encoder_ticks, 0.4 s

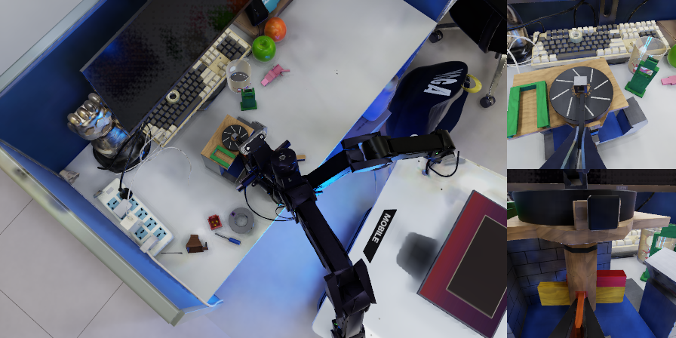R joints 48 150 91 63 65 -2, 502 5 65, 95 -30 -1, -30 -95 -1, 5. L joints -38 109 78 1 -17 -9, 471 13 168, 82 -27 -51, -31 -95 2, 5. Camera 269 337 1332, 14 -23 -96, -86 -50 0
2589,3756,3080,2768,2784,2023,5,1612,3288,2932,2059,1856,1940,5

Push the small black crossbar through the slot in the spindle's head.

2589,3758,3082,2771,2786,2023,0,1607,3291,2919,2094,1834,1936,0
